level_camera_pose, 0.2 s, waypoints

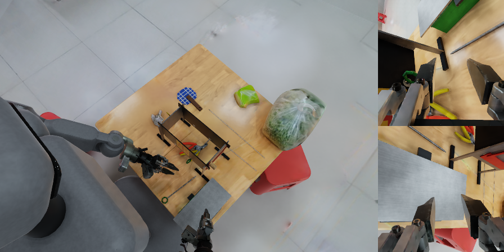R 61 974 22, 8 71 70, 35 -68 64, 34. L -66 1031 203, 83 48 -27, -55 78 -30, 37. Camera 1111, 0 93 38, 100 0 0
R515743255508571570535432564034 L484758301583548473445578470037

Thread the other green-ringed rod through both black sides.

R513747249509565575531427560036 L482759296584548476446571455038
